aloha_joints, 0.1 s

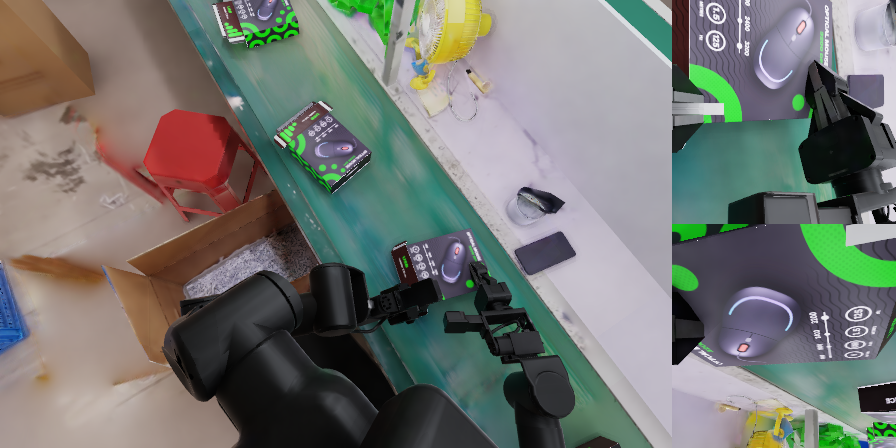R joints -22 -31 50 -94 57 -9 23, 456 22 70, 52 68 -52, 31 42 85, 0. L joints 23 20 -23 -142 16 64 11, 295 58 74, 61 -35 -71, -45 -89 5, 9. Camera 93 144 920, 20 22 -95, 74 -67 0
[0.408, 0.342, -0.408, -2.482, 0.276, 1.113, 0.191, 0.08, -0.389, -0.536, 0.879, -1.633, 0.996, -0.150, 0.406, 0.00]

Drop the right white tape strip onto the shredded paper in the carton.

[0.409, 0.332, -0.394, -2.539, 0.288, 1.166, 0.198, 0.04, -0.385, -0.536, 0.883, -1.629, 0.999, -0.145, 0.412, 0.00]
